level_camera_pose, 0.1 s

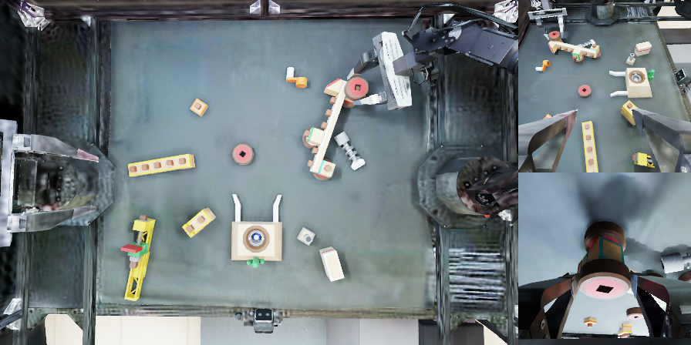R 211 627 218, -48 87 -10, 19 0 -98, 51. L -251 393 2, 78 62 -2, -3 0 -100, 60. Camera 700, -2 100 4, 100 2 0
R553657305452587490519500402051 L437598251578562498497500400060

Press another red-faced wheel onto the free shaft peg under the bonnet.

R552656305451587490519499402009
